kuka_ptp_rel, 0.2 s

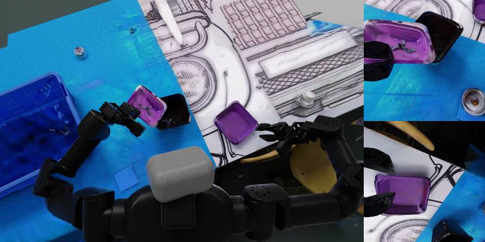R joints -37 -82 62 -77 23 -54 22, 357 -395 119, 22 52 -82, 64 56 53, 39. L joints -20 51 -26 -119 -38 -2 -81, 441 198 187, 28 -22 -93, -69 64 -36, 2. Camera 41 -13 1323, 31 0 -95, -2 -100 -1

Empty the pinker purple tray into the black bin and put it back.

R: GRIP(40.4)
L: PTP_REL {A1 -8.72, A2 -3.04, A3 -5.05, A4 9.89, A5 2.17, A6 -11.59, A7 -1.14}
L: GRIP(0.0)
